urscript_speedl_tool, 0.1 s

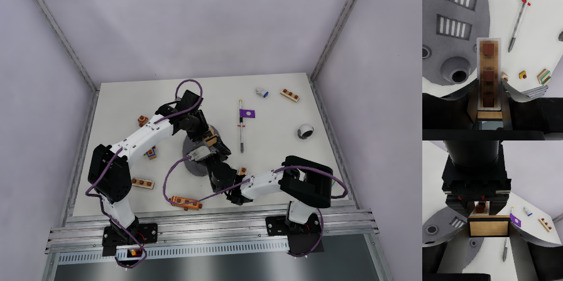R -8 795 457, -26 -2 96, 85 -48 22, 63. L -23 823 502, 38 84 38, 85 -48 22, 31. Camera 974, -1 86 51, 100 1 0

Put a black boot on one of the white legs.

speedl(in_tool([0.000, 0.000, 0.000, 0.00, 0.00, 0.00]), a=5) # right
rq_move(196) # right
speedl(in_tool([-0.003, 0.000, -0.003, 0.00, 0.00, 0.00]), a=5) # left
rq_move(255) # left
